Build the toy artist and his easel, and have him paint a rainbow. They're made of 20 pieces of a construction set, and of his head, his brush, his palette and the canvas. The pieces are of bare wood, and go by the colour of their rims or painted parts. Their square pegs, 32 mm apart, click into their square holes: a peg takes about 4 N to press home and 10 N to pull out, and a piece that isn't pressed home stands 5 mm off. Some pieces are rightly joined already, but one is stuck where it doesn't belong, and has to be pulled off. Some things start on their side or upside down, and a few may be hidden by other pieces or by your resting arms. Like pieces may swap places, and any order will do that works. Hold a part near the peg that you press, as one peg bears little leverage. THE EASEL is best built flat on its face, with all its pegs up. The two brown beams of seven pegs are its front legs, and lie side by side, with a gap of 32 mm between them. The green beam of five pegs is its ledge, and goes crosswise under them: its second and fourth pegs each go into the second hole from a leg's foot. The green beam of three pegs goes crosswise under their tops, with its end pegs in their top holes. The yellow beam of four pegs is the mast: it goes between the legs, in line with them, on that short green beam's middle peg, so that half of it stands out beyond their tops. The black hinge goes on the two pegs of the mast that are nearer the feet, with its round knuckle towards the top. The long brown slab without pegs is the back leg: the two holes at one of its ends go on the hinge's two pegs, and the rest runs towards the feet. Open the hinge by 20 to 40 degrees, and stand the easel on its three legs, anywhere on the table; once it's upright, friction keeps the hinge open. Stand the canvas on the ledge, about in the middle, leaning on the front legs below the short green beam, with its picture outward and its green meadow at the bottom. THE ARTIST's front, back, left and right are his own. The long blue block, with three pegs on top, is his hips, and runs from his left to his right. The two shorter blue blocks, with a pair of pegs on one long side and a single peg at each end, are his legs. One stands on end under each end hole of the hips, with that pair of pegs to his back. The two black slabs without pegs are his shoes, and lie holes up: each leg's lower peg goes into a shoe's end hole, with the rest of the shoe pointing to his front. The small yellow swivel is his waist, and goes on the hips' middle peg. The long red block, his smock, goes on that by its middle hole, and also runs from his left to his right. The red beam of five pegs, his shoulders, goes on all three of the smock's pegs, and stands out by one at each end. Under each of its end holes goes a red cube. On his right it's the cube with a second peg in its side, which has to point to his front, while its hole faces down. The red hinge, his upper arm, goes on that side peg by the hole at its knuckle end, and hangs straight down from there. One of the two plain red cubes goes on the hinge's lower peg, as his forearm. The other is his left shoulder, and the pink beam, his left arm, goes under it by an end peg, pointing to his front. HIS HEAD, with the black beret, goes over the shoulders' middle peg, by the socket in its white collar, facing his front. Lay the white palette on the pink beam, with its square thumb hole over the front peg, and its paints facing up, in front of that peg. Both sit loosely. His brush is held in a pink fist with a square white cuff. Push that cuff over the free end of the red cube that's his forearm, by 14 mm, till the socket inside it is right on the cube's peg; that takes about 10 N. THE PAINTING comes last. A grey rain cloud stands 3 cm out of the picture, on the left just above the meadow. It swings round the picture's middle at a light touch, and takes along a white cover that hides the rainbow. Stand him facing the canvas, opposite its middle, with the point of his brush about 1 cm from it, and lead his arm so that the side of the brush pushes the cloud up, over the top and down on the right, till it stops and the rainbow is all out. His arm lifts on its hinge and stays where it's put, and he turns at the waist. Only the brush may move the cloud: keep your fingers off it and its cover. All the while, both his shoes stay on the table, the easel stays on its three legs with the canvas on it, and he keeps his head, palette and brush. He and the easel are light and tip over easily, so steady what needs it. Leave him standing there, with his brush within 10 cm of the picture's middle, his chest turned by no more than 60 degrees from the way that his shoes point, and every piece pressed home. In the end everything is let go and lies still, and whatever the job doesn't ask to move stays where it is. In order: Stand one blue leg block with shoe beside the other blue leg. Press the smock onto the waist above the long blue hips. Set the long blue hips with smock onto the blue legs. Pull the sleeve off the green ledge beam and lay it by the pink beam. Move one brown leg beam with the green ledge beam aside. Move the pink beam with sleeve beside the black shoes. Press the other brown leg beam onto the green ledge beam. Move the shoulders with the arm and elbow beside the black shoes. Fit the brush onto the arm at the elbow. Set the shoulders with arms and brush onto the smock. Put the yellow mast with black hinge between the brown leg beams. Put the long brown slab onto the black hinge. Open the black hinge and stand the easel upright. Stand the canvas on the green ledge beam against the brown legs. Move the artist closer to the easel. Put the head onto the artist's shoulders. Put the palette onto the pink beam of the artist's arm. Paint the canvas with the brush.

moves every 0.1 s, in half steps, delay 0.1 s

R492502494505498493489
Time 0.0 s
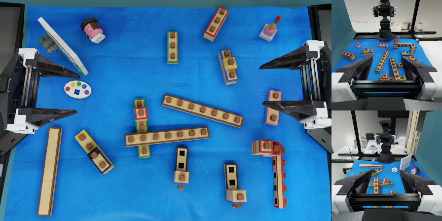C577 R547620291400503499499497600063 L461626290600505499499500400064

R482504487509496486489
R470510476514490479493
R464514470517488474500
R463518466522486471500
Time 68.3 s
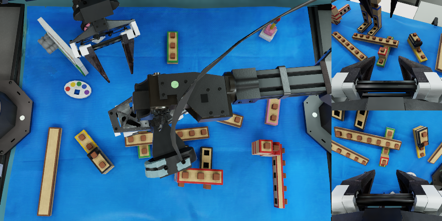C577 R491650284487599505405489469047 L478657307533543416408495462052

R477544537493528498500 L537558496510536507500
R483548523494518500500 L533550494510532505500
R487544512497510500500 L524534494507524502500
R493542507497506500500 L517524492504514499500
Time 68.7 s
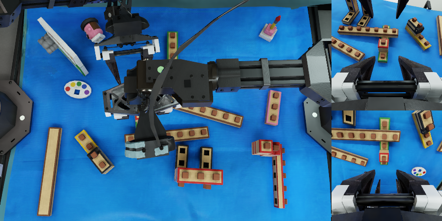C577 R488657290488599504402489484047 L483670307511548413402489482052

R500544503 L513518491504508496500
R501542501 L513514491503504494500
R503536503 L512510492505502493500
R503530503 L512504492503502494500
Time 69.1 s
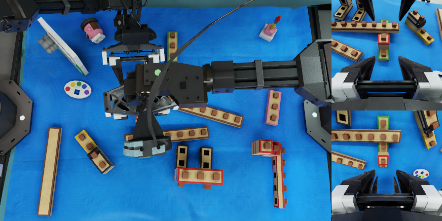C577 R487663291488599504402489485047 L484676305505548413402487487052

R503524503 L512496495503502494500
R503522500 L510494496502500493500
R503522500 L510494493503500492500
R504528502 L510496493503498492500
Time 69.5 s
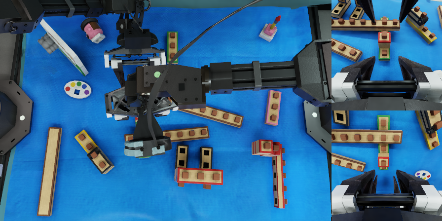C577 R487666291488599504402489486047 L484679305504549413401487488052

R504522502 L507498490502498493500
R504518502 L505494490
R503512500 L502488493
R503508500 L503486494
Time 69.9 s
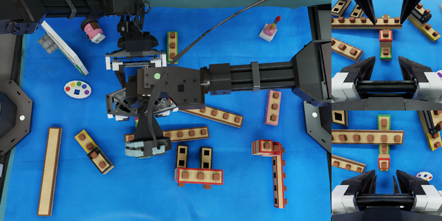C577 R487668291488599504402489486047 L485681304505549413401489488052

R503508500 L503484494
R503508500 L506484495
R504508499 L503484494
R503508500 L505484493
R503506500 L506482495
R503506500 L504484496
R503506500 L503484494
R503506500 L503484494
R503504500 L504484496
R503504500 L504484496
R503504500 L503484494
R503522500496502496500 L506494483502498493500
R503540503496502496500 L510504472500498492500
R503552503496504496500 L510508464502498493500
R503552503 L510508464502498493500
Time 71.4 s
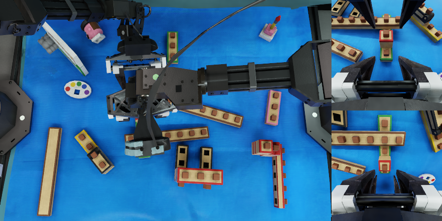C577 R487672291490599503401490487047 L485683302506550413401490488052

R503538500 L508498476502498493500
R501532499 L507496478500498494500
R501530499 L505496479
R501528501 L504496478
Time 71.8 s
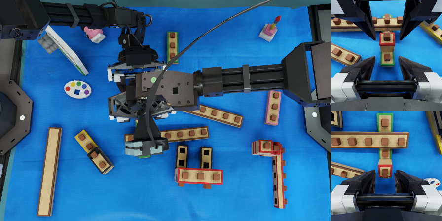C577 R487678292490599502401490487047 L486686298506550414401491488052

R503528500 L505494479
R503526500 L504494480
R503524497 L504492483
R501514499 L502492490
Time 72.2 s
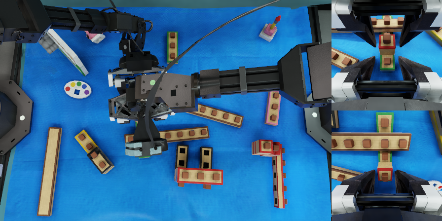C577 R486681292490599502401490487047 L486688295506550414401491488052

R501506499500500500500 L502494496
R500502497500500500460 L501490499500498497460
R501502499500500500460 L501488499500498497460
R502500496500500500467 L504486499500498497462
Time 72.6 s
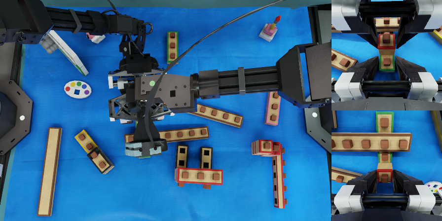C577 R486682292490599502401490487032 L486689295506550413401491488034

R502502496500500500470 L503488497502498496470
R502502496500500500470 L501486499502498496470
R503502497500500500470 L504486499500498497470
L504486499
R503502497 L501486499
L504486499
L504486499
L503486497
R503502497 L504486499
L504486499
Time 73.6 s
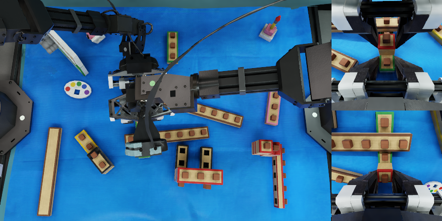C577 R486682292490599502401490487030 L486689295506550413401491488031

L504486499
L501486499
L501486499
L503486497
L503486497
L503486500
L501486499
L504486499
R493482504498500504490 L497500497503498500490
R486466505500500508490 L492514494504498504490
